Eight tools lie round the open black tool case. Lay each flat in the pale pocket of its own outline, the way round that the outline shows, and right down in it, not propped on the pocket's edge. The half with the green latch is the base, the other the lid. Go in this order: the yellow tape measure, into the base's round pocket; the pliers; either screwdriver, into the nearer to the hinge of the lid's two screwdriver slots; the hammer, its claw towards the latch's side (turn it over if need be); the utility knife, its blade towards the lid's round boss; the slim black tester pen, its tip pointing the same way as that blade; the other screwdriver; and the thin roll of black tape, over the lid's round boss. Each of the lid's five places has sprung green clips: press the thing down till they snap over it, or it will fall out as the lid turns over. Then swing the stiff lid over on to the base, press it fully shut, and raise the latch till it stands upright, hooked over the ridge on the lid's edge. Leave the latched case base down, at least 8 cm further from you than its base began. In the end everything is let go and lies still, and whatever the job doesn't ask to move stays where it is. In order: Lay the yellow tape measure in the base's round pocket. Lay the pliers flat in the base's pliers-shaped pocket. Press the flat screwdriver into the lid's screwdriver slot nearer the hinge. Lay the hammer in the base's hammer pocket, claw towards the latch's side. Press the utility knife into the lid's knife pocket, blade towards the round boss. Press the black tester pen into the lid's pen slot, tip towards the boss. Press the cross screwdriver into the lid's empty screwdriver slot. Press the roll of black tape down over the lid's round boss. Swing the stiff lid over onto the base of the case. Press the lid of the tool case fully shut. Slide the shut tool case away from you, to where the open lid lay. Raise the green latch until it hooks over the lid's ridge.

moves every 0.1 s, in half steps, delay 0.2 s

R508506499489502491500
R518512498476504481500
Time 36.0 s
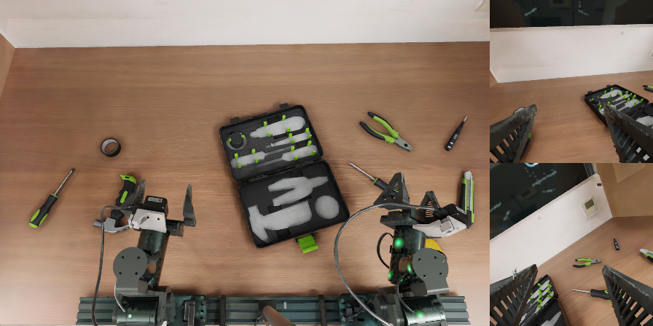C569 R584671302527504596583550475095 L456673304512508599599504488095

R537522492448506462500
R552516488432506448500
R554510484422498443493
R552512482418490444493
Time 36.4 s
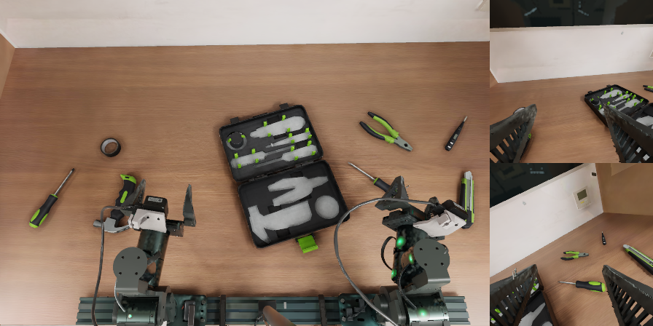C569 R589678301533522592586534461095 L456673304512508599599504488095

R549516473413480452494
R550518468410474459500
R545518461411466472495
R541518458413462482500
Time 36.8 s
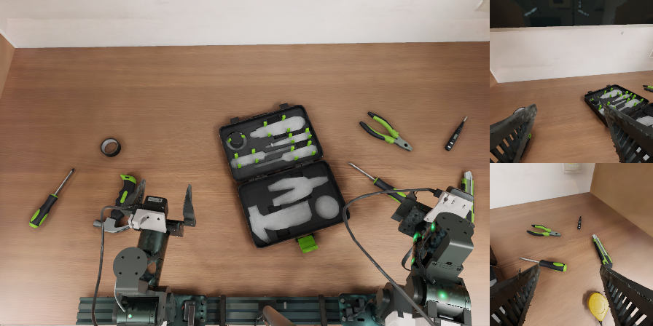C569 R598684296541553574589496454087 L456673304512508599599504488095

R535518456420456497495
R534520454424452509500
R525520457437450519500
R518520462449450526500
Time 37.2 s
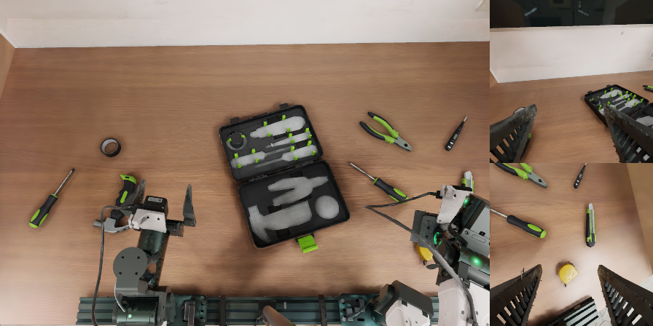C569 R607692284536586536593471477081 L456673304512508599599504488095

R513528473465456526500
R512534483477462524500
R506532497488472513500
R504524504497480506500
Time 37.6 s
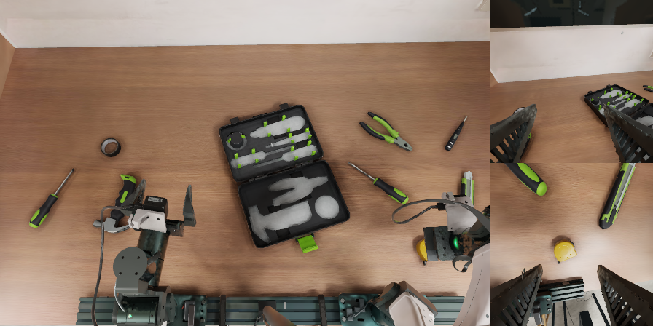C569 R610699275516598511599484502080 L456673304512508599599504488095

R503512508502488502500
R496510502502494504500
R496508502
R496506502
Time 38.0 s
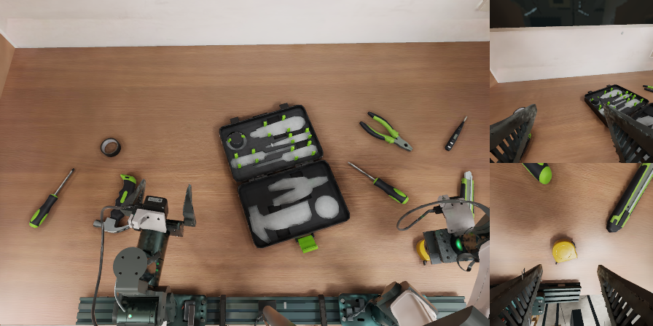C569 R611702275512599509599487511080 L456673304512508599599504488095

R498504502
R498504500
R498504500
R498504500
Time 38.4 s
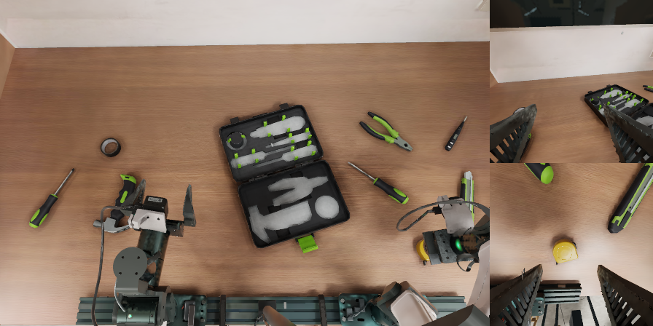C569 R611703275511599509599488512080 L456673304512508599599504488095

hold
hold
hold
hold
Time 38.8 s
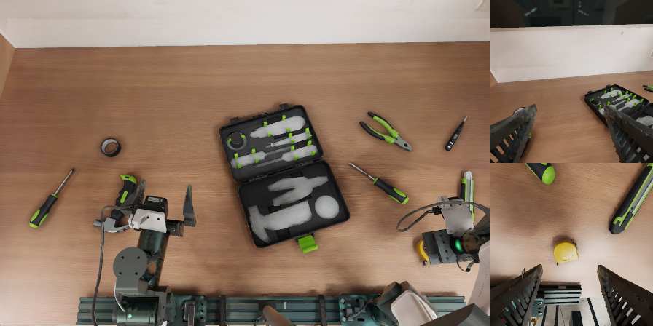C569 R610703275510599509599489513080 L456673304512508599599504488095

R498504500496484498500
R496510500494468495500
R494528497490456499493
R494542495486450502493
R493554495483462510500
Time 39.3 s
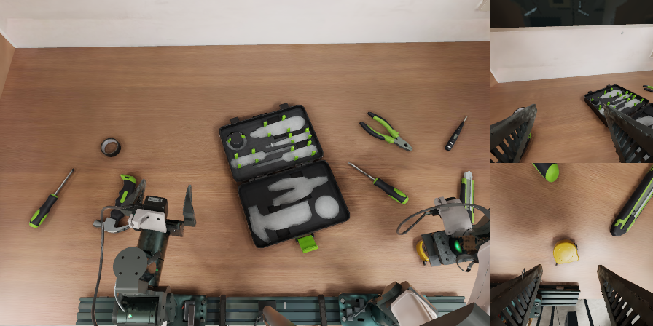C569 R610704275510599509597488520078 L456673304512508599599504488095

R494556495482474514500
R494548497484486512500
R494538497487492511500
R496520500493496505500
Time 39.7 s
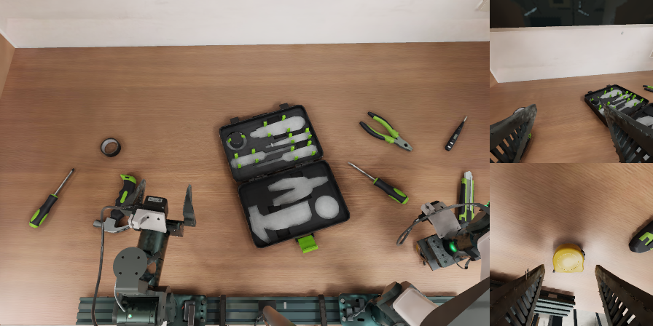C569 R610713274503600502593497537073 L456673304512508599599504488095

R498508500
hold
hold
hold
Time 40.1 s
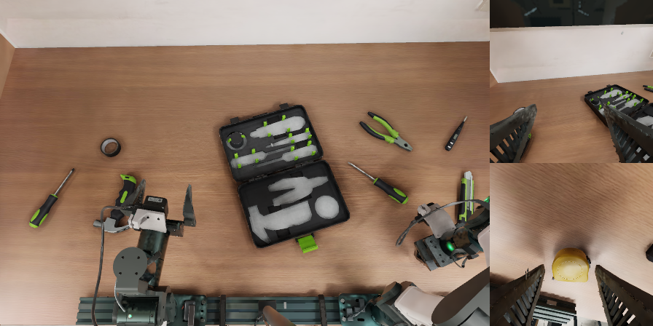C569 R609717274499600499592502538073 L456673304512508599599504488095

R500500502498498500460
R500500502498498500460
R500500502498498500460
R500500502498498500460
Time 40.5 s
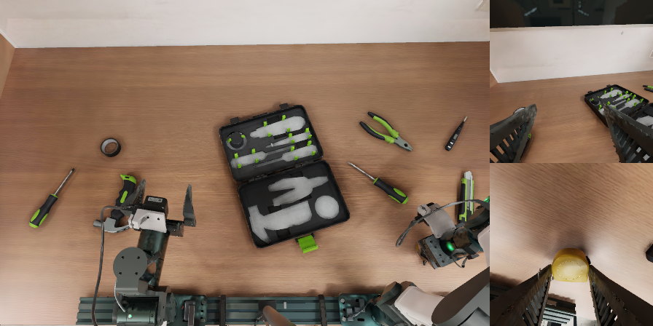C569 R609717274499600499592502538052 L456673304512508599599504488095

R500500502500498500460
R500500502500498500460
hold
hold
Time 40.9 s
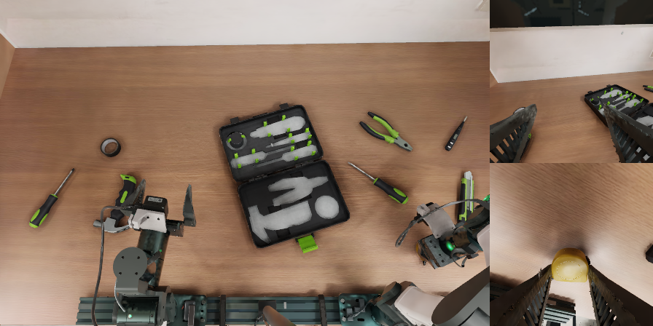C569 R609717274499600498592501539051 L456673304512508599599504488095

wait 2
R500486500
R500472500
R497440508502496498490
R499414522507492495490
R474414549513464489490
R444430566517440490490
